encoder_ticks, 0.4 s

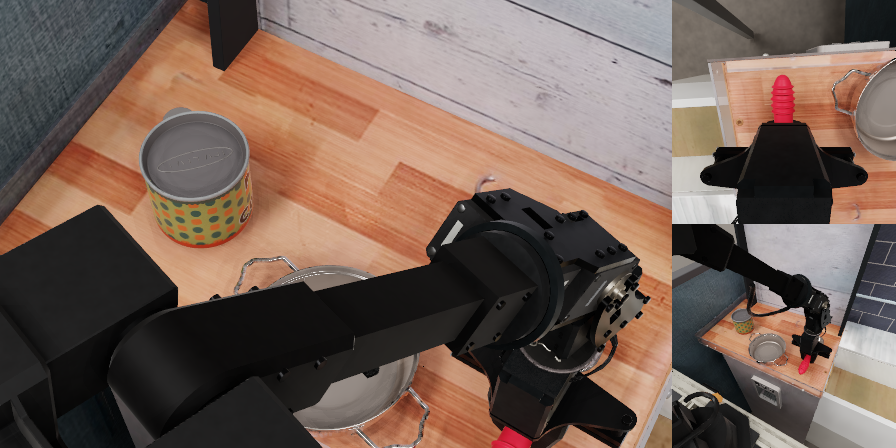R joints -17 10 29 0 51 164, 271 -86 40, 0 -1 -100, 2 100 -1, 17. Camera 9 -121 624, 45 28 -85, 53 -85 0
1853,2158,2382,2051,2633,3914,17

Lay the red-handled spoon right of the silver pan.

1853,2186,2396,2057,2596,3938,0
